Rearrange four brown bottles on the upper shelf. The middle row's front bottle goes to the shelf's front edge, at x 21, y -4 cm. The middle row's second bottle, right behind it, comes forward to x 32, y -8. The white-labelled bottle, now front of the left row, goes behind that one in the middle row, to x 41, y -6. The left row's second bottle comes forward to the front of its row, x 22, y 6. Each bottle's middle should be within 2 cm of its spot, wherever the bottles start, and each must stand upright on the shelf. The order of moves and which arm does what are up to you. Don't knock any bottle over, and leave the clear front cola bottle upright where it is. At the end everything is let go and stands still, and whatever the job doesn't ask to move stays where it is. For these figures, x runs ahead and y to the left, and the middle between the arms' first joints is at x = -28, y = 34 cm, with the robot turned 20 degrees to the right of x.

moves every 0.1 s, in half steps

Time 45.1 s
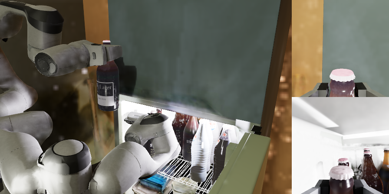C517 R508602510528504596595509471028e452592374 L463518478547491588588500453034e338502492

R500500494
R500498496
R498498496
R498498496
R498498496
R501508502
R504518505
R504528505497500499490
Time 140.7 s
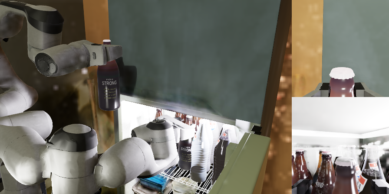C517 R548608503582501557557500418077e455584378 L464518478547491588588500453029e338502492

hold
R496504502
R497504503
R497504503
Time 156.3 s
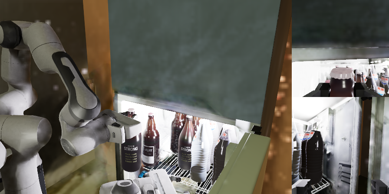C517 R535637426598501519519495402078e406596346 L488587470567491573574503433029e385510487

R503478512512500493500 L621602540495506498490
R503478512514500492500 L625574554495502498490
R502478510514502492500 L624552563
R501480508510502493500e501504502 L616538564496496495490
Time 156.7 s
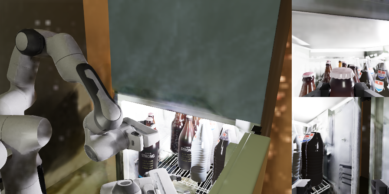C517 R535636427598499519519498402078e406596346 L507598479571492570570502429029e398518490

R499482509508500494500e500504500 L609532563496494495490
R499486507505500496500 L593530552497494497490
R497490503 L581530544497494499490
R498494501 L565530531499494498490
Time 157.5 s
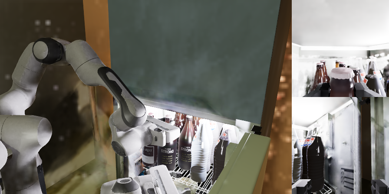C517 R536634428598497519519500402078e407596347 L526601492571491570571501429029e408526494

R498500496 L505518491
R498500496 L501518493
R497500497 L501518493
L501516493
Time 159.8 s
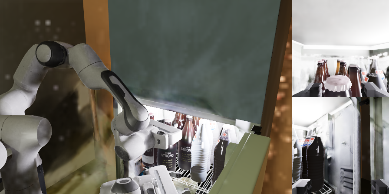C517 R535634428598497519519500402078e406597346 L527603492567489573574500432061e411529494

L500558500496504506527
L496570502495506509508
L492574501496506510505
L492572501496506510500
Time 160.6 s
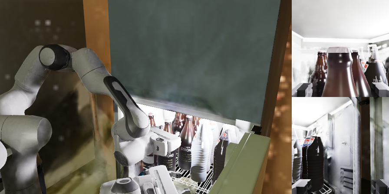C517 R535634428598497519519500402078e406597346 L527612492568494573573501431077e414532493

L472480470
L455476460501500497500
L431470449
L412464440501494497500
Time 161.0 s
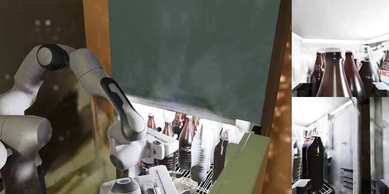C517 R535634428598497519519500402078e406597346 L523612486570493571571501430077e413531491

L398460434501492497500
L394456434499492498500
L402458444499494498500
L411460455499494498500
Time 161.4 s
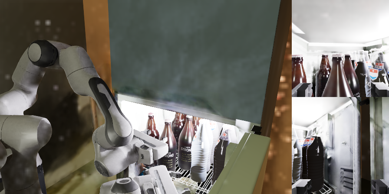C517 R535634428598497519519500402078e406597346 L512610475569492572572501431077e409528486

L427464472499494498500
L441470484500492500500
L457474496498494501500
L469478504498494501500
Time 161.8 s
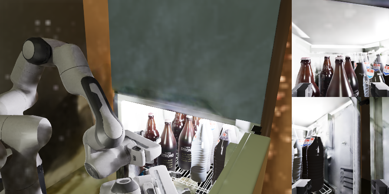C517 R535634428598497519519500402078e406597346 L505608470569491572572501431077e406525484

L475480508497494499500
L478480509497494499500
L478480509497494499500
L478480509498494501500
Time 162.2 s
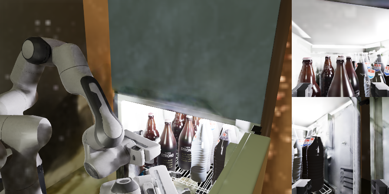C517 R535634428598497519519500402078e406597346 L504607470568491573573501432077e405525484

L482482508
L486486504
L493492503
L499498503
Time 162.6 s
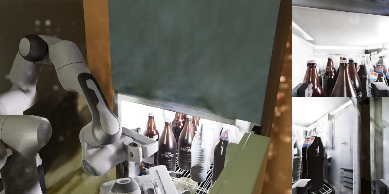C517 R535634428598497519519500402078e406597346 L502605470567491574574500433077e403523484

L502504504
L505506502
L504506500
L506504498
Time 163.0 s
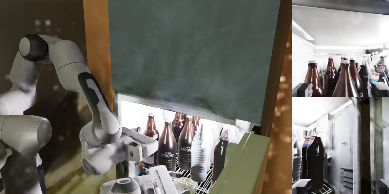C517 R535634428598497519519500402078e406597346 L502605471567491574574500433077e403522485

L505504496
L505504496
L505504496
L506504498
L506504498
L506504498
L506504498
L506504498
L506504498
L506504498
L506502498
L506500498
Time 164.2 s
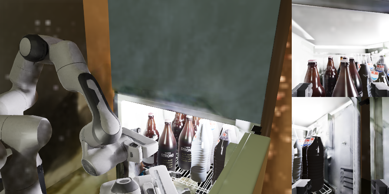C517 R535634428598497519519500402078e406597346 L502606471567492574574501433077e403523485

L504498498
hold
hold
hold
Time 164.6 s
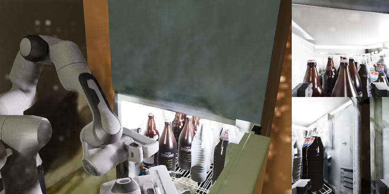C517 R535634428598497519519500402078e406597346 L502605471567492574574500433077e404523485

hold
hold
hold
hold
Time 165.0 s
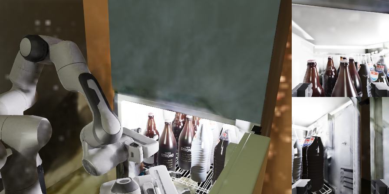C517 R535634428598497519519500402078e406597346 L502605471567492574574500433077e404523485

hold
hold
hold
hold
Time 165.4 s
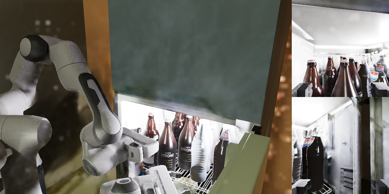C517 R535634428598497519519500402078e406597346 L502605471567492574574500433077e404523485

hold
hold
hold
hold
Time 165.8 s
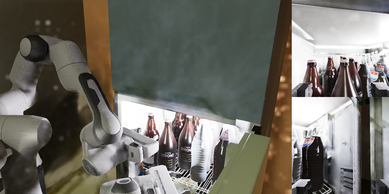C517 R535634428598497519519500402078e406597346 L502605471567492574574500433077e404523485

done
